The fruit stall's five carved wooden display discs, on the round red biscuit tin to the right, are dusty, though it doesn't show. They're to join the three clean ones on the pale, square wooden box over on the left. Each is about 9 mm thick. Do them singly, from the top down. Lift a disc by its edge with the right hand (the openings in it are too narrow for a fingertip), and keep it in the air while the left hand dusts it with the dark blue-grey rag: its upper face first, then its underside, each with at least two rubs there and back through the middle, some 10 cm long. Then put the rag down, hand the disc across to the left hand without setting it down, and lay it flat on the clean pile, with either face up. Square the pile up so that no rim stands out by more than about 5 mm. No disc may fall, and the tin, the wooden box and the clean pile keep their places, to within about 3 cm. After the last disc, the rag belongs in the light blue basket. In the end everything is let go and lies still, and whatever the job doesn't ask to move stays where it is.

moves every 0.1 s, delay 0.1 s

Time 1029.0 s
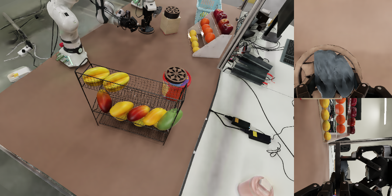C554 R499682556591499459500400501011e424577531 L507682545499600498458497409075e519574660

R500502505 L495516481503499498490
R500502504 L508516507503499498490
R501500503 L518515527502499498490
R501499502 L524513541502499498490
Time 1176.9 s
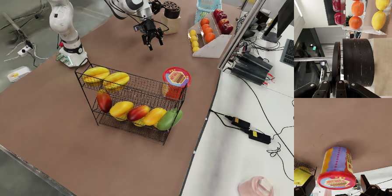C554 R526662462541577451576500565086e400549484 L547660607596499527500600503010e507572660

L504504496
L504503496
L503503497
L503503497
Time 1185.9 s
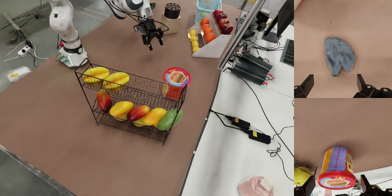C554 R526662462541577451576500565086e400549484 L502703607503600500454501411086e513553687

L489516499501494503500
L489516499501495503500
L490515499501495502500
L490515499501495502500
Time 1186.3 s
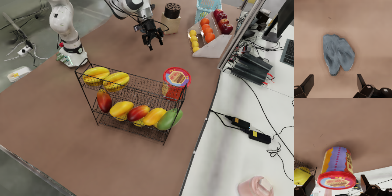C554 R526662462541577451576500565086e400549484 L500706607501600500455500411086e514554685

L490513499501495501500
L492511498501496501500
L493508498501496501500
L494506497500496501500
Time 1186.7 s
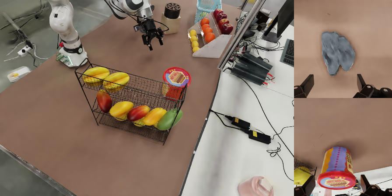C554 R526662462541577451576500565086e400549484 L499708608501600500456500410086e515555683

L495505497500496501500
L495505498501496501500
L495505498501497501500
L496503497
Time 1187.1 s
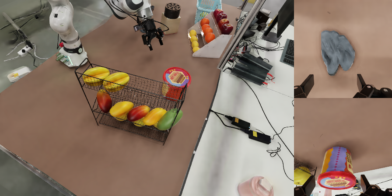C554 R526662462541577451576500565086e399549484 L498709608500600500458500409086e515556683

L498501496
L499500496
L500499497
hold
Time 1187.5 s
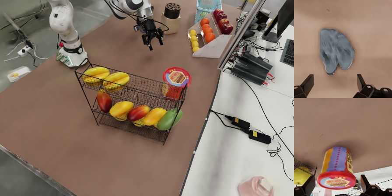C554 R526662462541577451576500565086e399549484 L498710607500600500459500409086e516556682

hold
hold
hold
L501500502
L501500502
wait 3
L501510500501495499500
L500521498501490499500
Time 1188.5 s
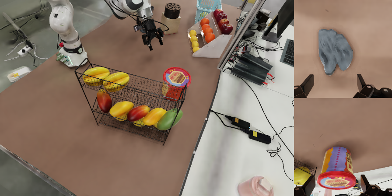C554 R526662462541577451576500565086e399549484 L498710607500600500459500409086e516557681

L501526497501491500500
L499528495500494501500
L504522491499497502500
L510516488498498502500
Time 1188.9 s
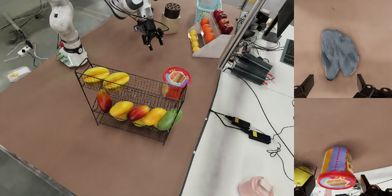C554 R526662462541577451576500565086e399549484 L499716608501600502466502406086e517559677

L514508486498498501500
L514504486
L512501487
L511501489
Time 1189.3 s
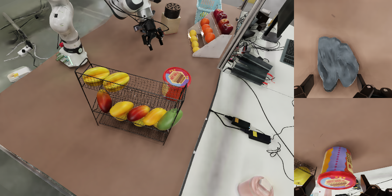C554 R526662462541577451576500565086e399549484 L504718605502600502468502405086e519561674

L508501492
L508502493
L508502493
L510502493
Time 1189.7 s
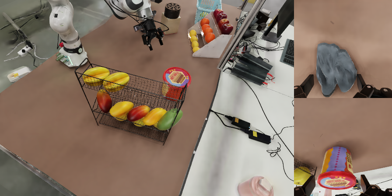C554 R526662462541577451576500565086e399549484 L506718604502600501468502405086e520562674

L508501494
L506501495
L504501496
L503501496
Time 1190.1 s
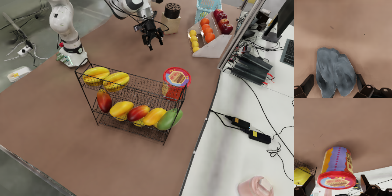C554 R526662462541577451576500565086e399549484 L507718603502600501468501405086e520562674

L502501496
L502501496
L501501497
L499501498
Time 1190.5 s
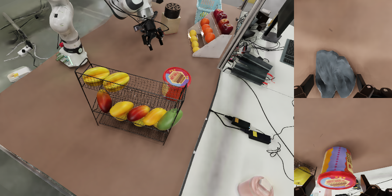C554 R526662462541577451576500565086e399549484 L509718603501600501467501406086e521562673

L498500499
L498500499499500501460
L498499499499500501460
L498499500499500501460
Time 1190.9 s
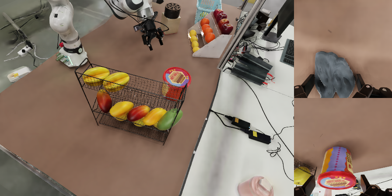C554 R526662462541577451576500565086e399549484 L509719602501600500467501406075e521563673

L498500501500500501460
L498500502500500501460
L498500502500500501460
L499500502
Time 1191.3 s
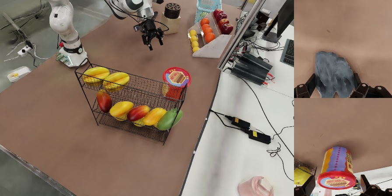C554 R526662462541577451576500565086e399549484 L508719602500600500466500406075e522563673

L499500502
L499500502
L499500502
L500500502
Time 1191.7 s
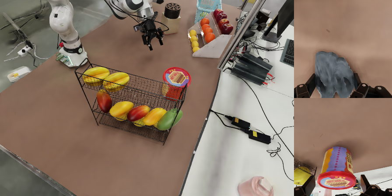C554 R526662462541577451576500565086e399549484 L508719602500600500467500406075e522562674

L500500502
L500500502
L500500502
L500500502
L500500502
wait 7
L501477501
L501455501
L502435500
L507420500500501497490
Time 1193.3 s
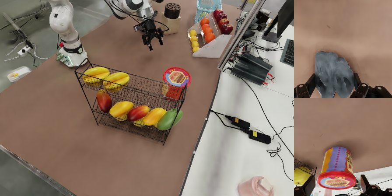C554 R526662462541577451576500565086e399549484 L506713602496600500468499405075e520559679

L508414501500501496490
L508413503500501495490
L507414504500507494490
L506415504499513492490
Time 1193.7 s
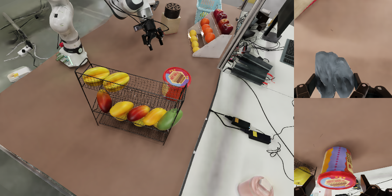C554 R526662462541577451576500565086e399549484 L507693601498600500467499406075e512552692

L508415504498517492490
L509415503497519492490
L517416504496520492490
L524418505496521492490
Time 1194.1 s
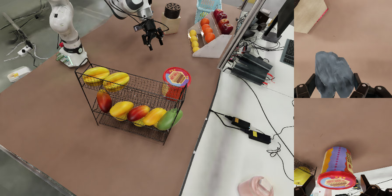C554 R526662462541577451576500565086e399549484 L510669603505600496450500413075e499547711

L537427509496521493490
L546436512496521494490
L548452513496519496490
L547467514496517497490
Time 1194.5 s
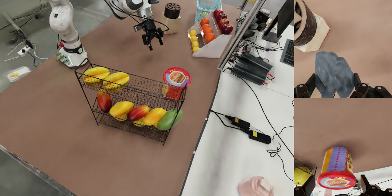C554 R526662462541577451576500565086e399549484 L523652606512599490433500426075e493548723

L542478515497516497490
L541485515497515497490
L541488512496515497490
L543489510495515497490
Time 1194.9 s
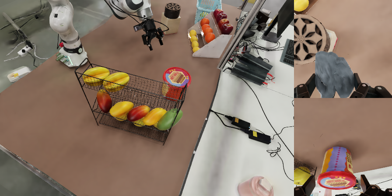C554 R526662462541577451576500565086e399549484 L537648611512598486423500436075e492548729

L545491509494515496490
L546491509494514496490
L546491509494514496490
L547491510494514496490
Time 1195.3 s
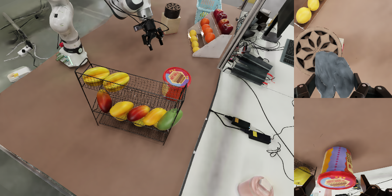C554 R526662462541577451576500565086e399549484 L550648615512597480415500448075e493548731

L548491510494515496490
L548491509494514497490
L547491509494514497490
L547492508494514498490
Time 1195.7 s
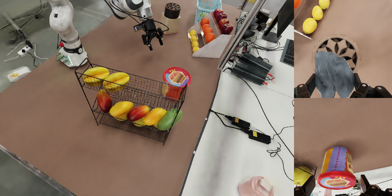C554 R526662462541577451576500565086e399549484 L564647620512596474408500460075e496548733

L546493506494515498490
L547494505494515498490
L547495503495515499490
L548495501495514499490
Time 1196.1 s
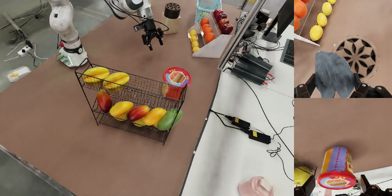C554 R526662462541577451576500565086e399549484 L578647626509594467404500474075e500548734

L550493500495514499490
L553493499495515499490
L554493499495515499490
L555494499495515500490
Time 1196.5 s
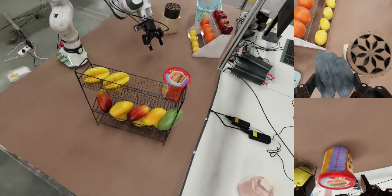C554 R526662462541577451576500565086e399549484 L590647630505592460401500487075e506547733

L555495500496515500490
L553495501497515501490
L554496502497515501490
L554496502497515501490
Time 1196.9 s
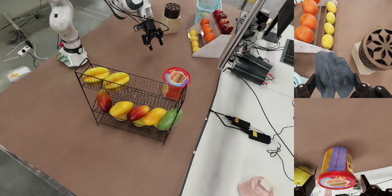C554 R526662462541577451576500565086e399549484 L604648633500589455400501500075e513547727

L555497502497515501490
L556499502497516501490
L557500502498516501490
L557501503498516501490
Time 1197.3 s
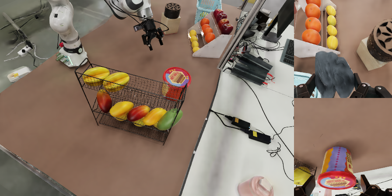C554 R526662462541577451576500565086e399549484 L617648637493586449401500514075e521548718

L558503504500512500490
L560505506501508500490
L559506507503505500490
L558507507503504501490
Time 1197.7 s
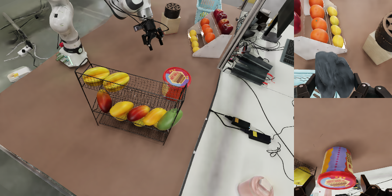C554 R526662462541577451576500565086e399549484 L629650639490585448402501521075e529551708

L557507507503503501490
L554507507503503501490
L543505504503503501490
L537504503503503501490
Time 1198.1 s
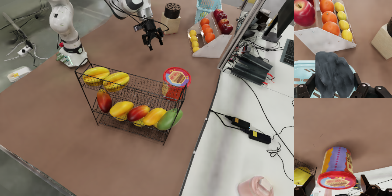C554 R526662462541577451576500565086e399549484 L644654644490585448402501522075e539556699

L532503501503503501490
L529501500502503501490
L525501500502503501490
L522500499502503501490
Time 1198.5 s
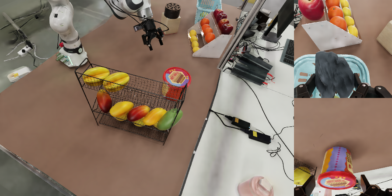C554 R526662462541577451576500565086e399549484 L652655645490585449402501522075e545560695

L519500498502503501490
L517499498501503501490
L515498497501503502490
L514498498501503502490
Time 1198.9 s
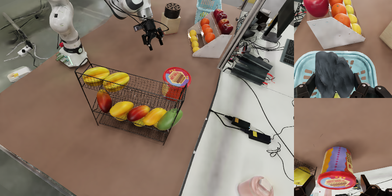C554 R526662462541577451576500565086e399549484 L655657646490585449402502522075e548563694

L514498498502502502490
L511498497502502501490
L508497496502502501490
L506497495501503501490
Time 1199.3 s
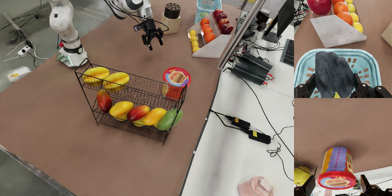C554 R526662462541577451576500565086e399549484 L658657647490586449402501522075e550564693

L505496495501503502490
L505496495501502502490
L504496495501502502490
L505496496
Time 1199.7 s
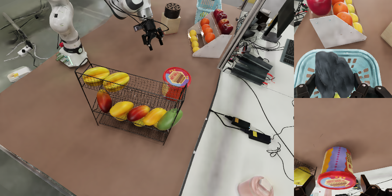C554 R526662462541577451576500565086e399549484 L658657647488585449403500523075e551565693

L504496496
L503497498
L502498499
hold
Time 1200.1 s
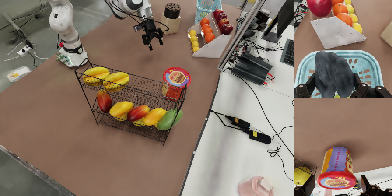C554 R526662462541577451576500565086e399549484 L659656645487586450403500525075e552566692

hold
L498500501
L498500501
L498500501
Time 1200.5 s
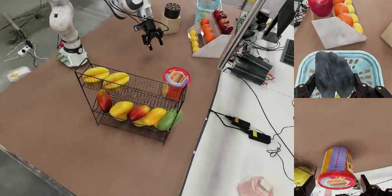C554 R526662462541577451576500565086e399549484 L659656645487586450403500524075e553567692

L498500501
L498500501
L498500501
L498500501
L498515501
L498530501
L499536501
L502545501
L504549500500501497490
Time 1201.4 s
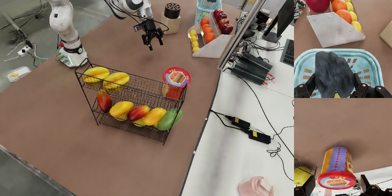C554 R526662462541577451576500565086e399549484 L657664646485586451403496524075e554568691

L505544499499500496490
L506546499498500496490
L506547499498500496490
L506542499498500496490
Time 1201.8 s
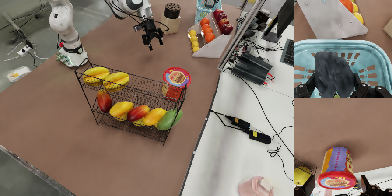C554 R526662462541577451576500565086e399549484 L657677646485586452403496524075e557572689

L506544500498500496490
L506546499498500496490
L506542500498500496490
L506542500498500496490
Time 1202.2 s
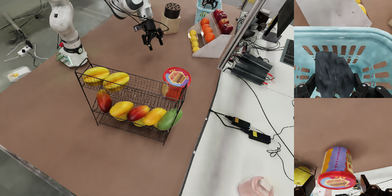C554 R526662462541577451576500565086e399549484 L657688646485586452403496525075e560576687

L507538500498499496490
L507534500498499496490
L507530501499499496490
L507522501499500496490
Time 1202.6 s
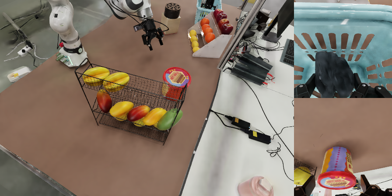C554 R526662462541577451576500565086e399549484 L657699646485586451403496524075e563581686

L508518501499500496490
L509515500499500496490
L509515500499500496490
L510515499499500496490
